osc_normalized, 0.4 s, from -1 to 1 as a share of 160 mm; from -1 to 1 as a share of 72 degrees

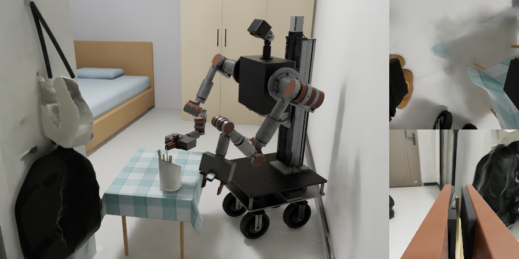R 563 125 243, 82 57 4, 57 -82 2, 4. L 460 444 160, 24 0 -97, 60 -78 15, 72. Camera 988 1678 923, -32 -88 -34, -94 34 0

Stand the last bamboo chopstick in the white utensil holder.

[-0.004, 0.002, -0.030, -0.001, -0.002, 0.001, 0.47, 0.000, 0.000, 0.000, 0.000, 0.000, 0.000, -1.00]
